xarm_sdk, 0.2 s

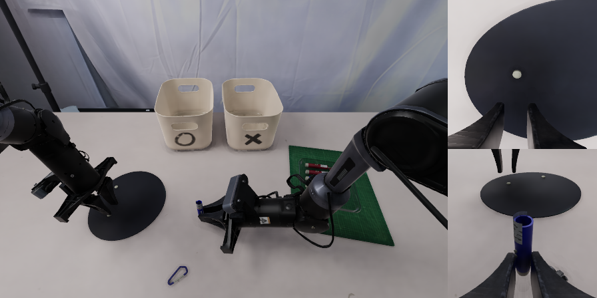R 255 40 51, 21 91 -37, 97 -23 -2, 12. L 278 272 51, -7 -26 -96, 97 -23 -1, 20. Camera -9 1 493, 74 -1 -68, -1 -100 0
right.set_servo_cartesian([254.7, 39.7, 50.8, -177.3, -68.3, 74.2])
right.set_gripper_position(102)
left.set_servo_cartesian([277.8, 271.6, 51.5, -179.4, 15.4, 76.8])
left.set_gripper_position(173)

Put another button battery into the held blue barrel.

right.set_servo_cartesian([254.6, 39.8, 50.9, -177.3, -68.2, 74.3])
right.set_gripper_position(0)
left.set_servo_cartesian([279.2, 277.9, 43.1, -179.5, 15.2, 77.1])
left.set_gripper_position(181)
